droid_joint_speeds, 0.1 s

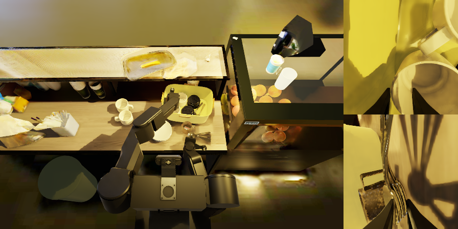R joints 2 1 18 -105 -112 -41 -39, 410 -126 43, 82 -15 -56, -54 11 -83, 16. L joints 67 9 -79 29 64 38 -73, 610 18 92, 15 17 -97, -2 -98 -17, 27. Camera -122 -27 1280, 50 2 -87, 1 -100 -2

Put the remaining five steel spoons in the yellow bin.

[-0.05, 0.01, -0.01, -0.22, -0.03, -0.37, -0.06, 1.00, 0.05, -0.20, -0.04, 0.53, -0.08, 0.30, -0.20, 0.73]
